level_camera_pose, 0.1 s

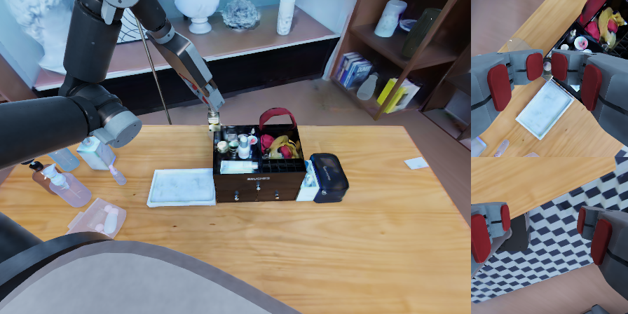R 539 509 24, 0 100 -2, 87 -1 -49, 104. L -69 454 562, 30 92 27, 64 2 -77, 11. Base. Head 27 52. Camera 790, -1 79 62, 100 1 0
R635627256500600498587499451104 L483613391530592527564502423011 B500500500 E500500

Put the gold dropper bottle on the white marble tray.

R635627256500600498587499451105 L477607389530592527564502423010 E499500
